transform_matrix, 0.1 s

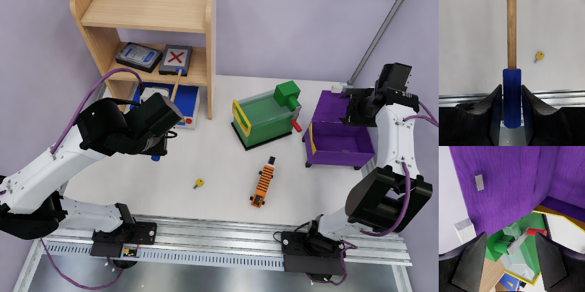R 382 -380 250, 60 -12 -79, -80 -3 -60, 61. L 171 173 307, 65 -2 -76, -5 -100 -2, 21. Camera -180 0 888, 52 2 -85, 6 -100 2
right matrix: -0.048 -0.797 0.601 0.382 -0.992 -0.034 -0.125 -0.380 0.120 -0.602 -0.789 0.250; gripper: 0.061
left matrix: 0.759 -0.054 0.649 0.171 -0.056 -0.998 -0.018 0.173 0.649 -0.023 -0.761 0.307; gripper: 0.021

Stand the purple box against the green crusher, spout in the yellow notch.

right matrix: -0.040 -0.914 0.403 0.342 -0.970 -0.062 -0.236 -0.383 0.241 -0.400 -0.884 0.208; gripper: 0.055
left matrix: 0.725 -0.017 0.689 0.174 -0.018 -1.000 -0.006 0.179 0.689 -0.008 -0.725 0.321; gripper: 0.000
